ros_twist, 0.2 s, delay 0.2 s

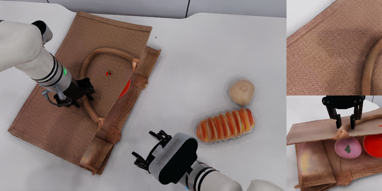R 313 33 94, 42 57 -71, 81 -58 1, 55. L 412 191 104, 2 -20 -98, 51 -84 18, 29. Camera 162 31 937, 31 2 -95, 7 -100 0

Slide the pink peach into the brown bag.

right_twist: {linear: {x: 0.000, y: 0.000, z: 0.000}, angular: {x: 0.00, y: 0.00, z: 0.00}}
right_gripper: {position: 0.055}
left_twist: {linear: {x: -0.011, y: 0.007, z: 0.087}, angular: {x: -0.01, y: 0.01, z: -0.04}}
left_gripper: {position: 0.043}
